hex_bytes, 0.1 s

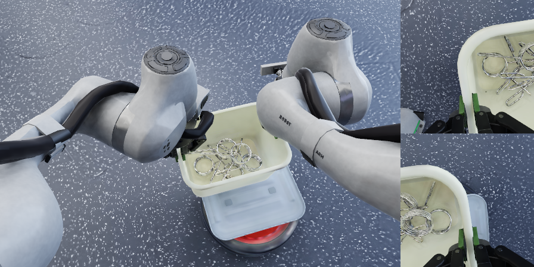R 205 676 373, 0 100 -1, 97 0 26, 12. L -52 673 306, -1 100 0, 97 1 26, 12. Camera 957, 0 88 48, 100 0 0

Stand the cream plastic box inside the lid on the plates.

6E288D82D800800800FFF6DF88D82E800800800FFF
